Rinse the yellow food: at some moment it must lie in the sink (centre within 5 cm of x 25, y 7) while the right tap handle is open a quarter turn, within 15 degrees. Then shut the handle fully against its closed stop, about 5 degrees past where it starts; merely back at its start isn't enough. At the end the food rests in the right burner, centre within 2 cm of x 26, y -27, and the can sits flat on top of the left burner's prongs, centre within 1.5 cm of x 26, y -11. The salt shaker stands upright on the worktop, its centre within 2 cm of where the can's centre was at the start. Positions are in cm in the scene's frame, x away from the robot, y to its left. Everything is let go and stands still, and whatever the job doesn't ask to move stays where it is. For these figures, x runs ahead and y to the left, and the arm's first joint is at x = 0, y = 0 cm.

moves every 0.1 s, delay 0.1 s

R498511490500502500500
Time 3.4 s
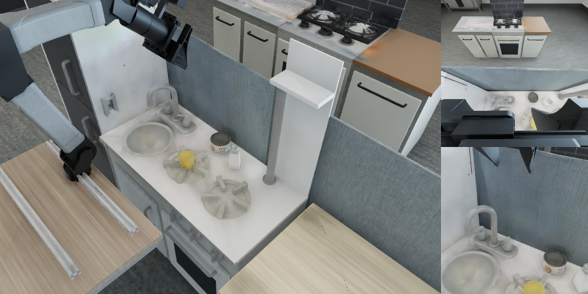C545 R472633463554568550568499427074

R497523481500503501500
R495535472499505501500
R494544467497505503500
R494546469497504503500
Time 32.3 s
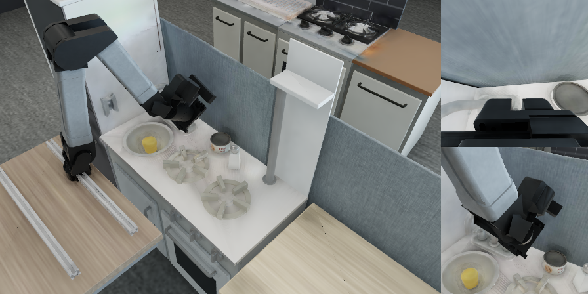C545 R475693469533566568566535434000

R486500512499494500500
R486500512500494501500
R487500511500495501500
R489500509500496501500
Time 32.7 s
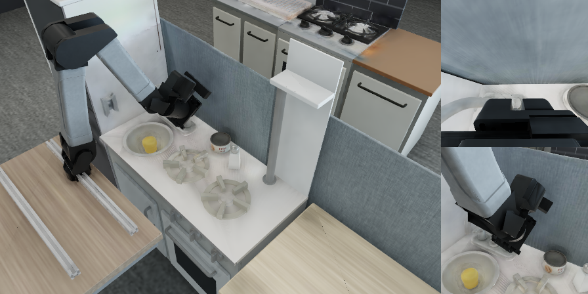C545 R472693472530566569570534437000

R490500510500496501500
R490500511500496501500
R490499512500496501500
R492498513500496500500
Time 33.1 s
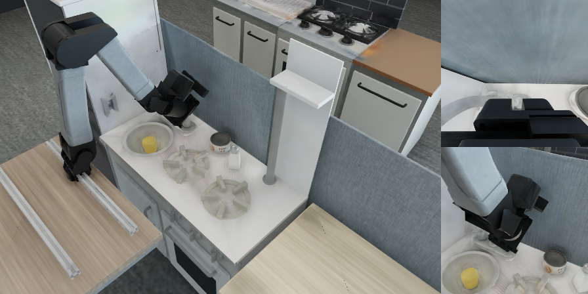C545 R469693474527566570572534440000

R495497511
R498497509
R500496507
R501496506
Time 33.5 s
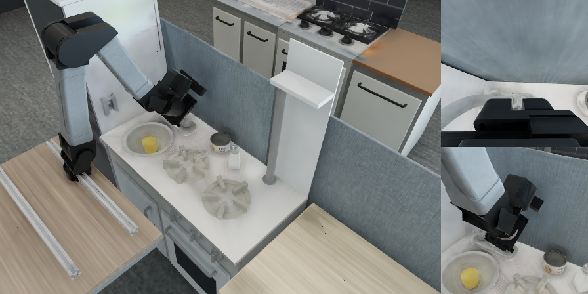C545 R468694475525567570573534441000

R501495506
R501495507
R501495506
R502496505
R503496504
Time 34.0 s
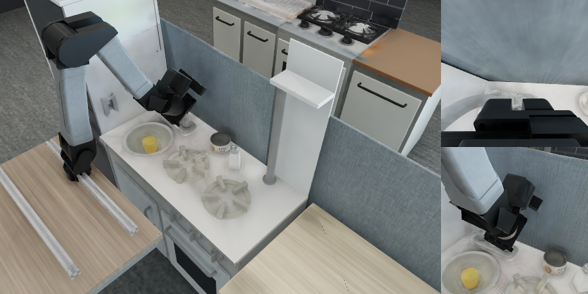C545 R467694475525567570574534442000

R503496504
R503496504
R503496504
R503496504
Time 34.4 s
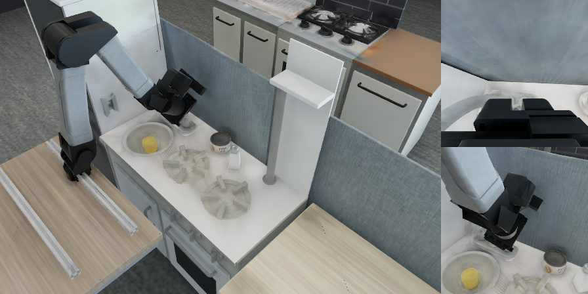C545 R467694475524567570573534441000

R503496504
R505491490501500499540
R507486476501500499540
R507480465502500499540
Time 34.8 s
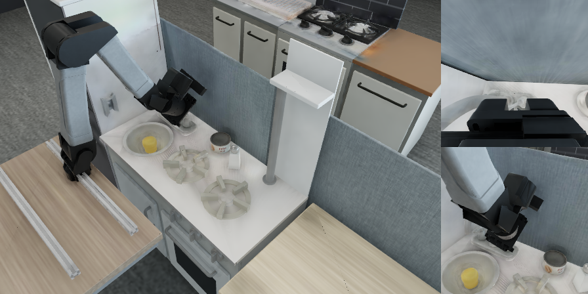C545 R468694473525568568573533440028

R502480472503498499540
R507484470500501497527
R507494466496503497517
R508499464495505498500
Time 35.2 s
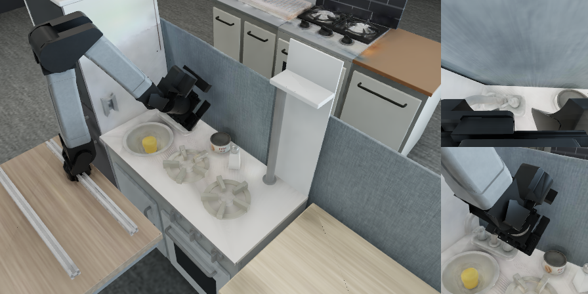C545 R475686468531564570573531439075

R517498464494508494500
R524499466493511490500
R518501472493510492500
R524500473493512490500
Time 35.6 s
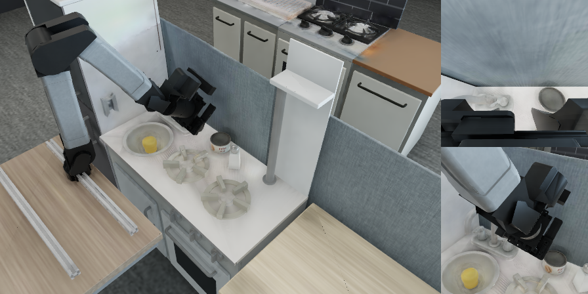C545 R481685461540564566571524433074

R526498474493512488500
R529497474494512487500
R523498477495510490500
R520500479495509492500
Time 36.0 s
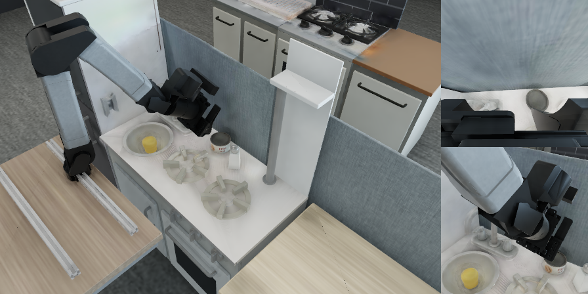C545 R488684458551563559566515427074

R517502480495509493500
R516503481495508493500
R515504481496508494500
R513506481496507495500
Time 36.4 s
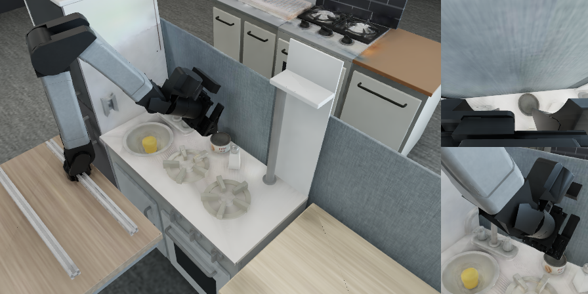C545 R492683456559560554563508423074

R512507481496507496500
R511507482496507497500
R510507482496507497500
R508506483496506498500
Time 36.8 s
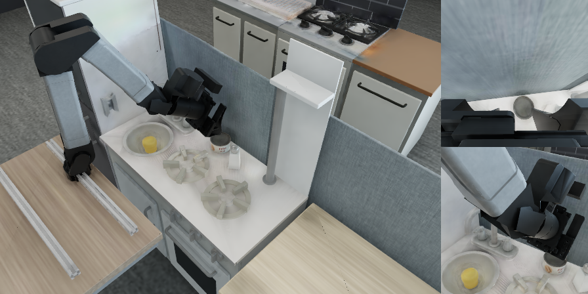C545 R496683454563558551560505420074

R506506484497505498500
R504506485497504499500
R503506486497503499500
R502507486497503500500
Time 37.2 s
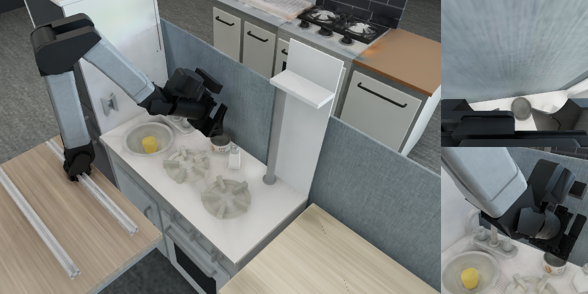C545 R497682454566557549558503419074

R502507486497503500500
R500507488497503501500
R498507493
R496506496
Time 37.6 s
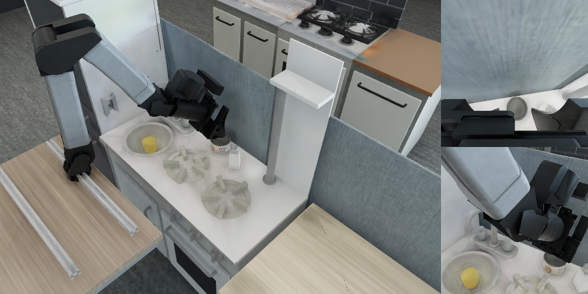C545 R499682451568557546556501417074

R495506497
R495505498
R496504499
R498502500
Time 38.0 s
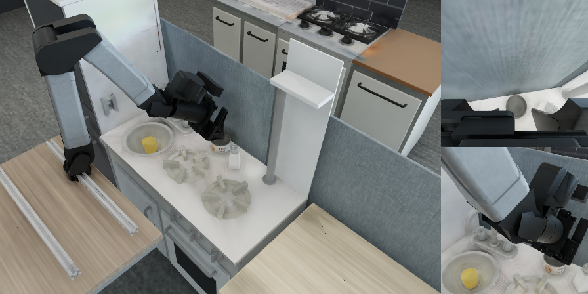C545 R498684450567559546556500417074

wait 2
R503511502
R507519504
R509523505
R510513505
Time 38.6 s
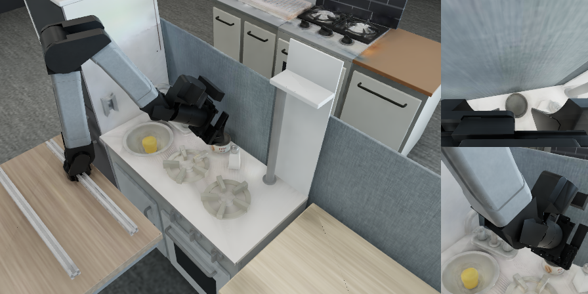C545 R498689450565561545556501417074

R513503507503499495500
R516498508503499494500
R515500508503499495500
R513501507503499496500
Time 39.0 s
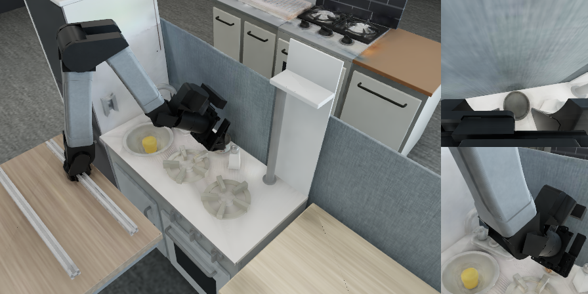C545 R498695450564562544556501417074

R514498508503499495500
R515496508503500495500
R516495509503499495500
R516495509503499495500
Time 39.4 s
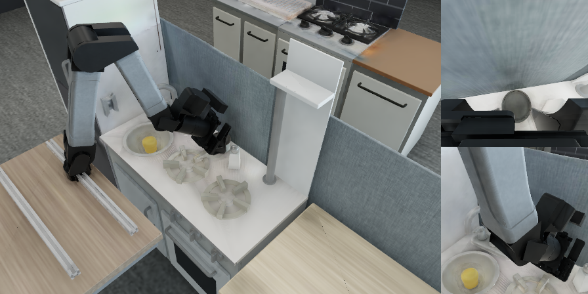C545 R499699451564563544556501417074

R515492508503499495500
R515488508503499495500
R514488508503499495500
R514488508503499495500
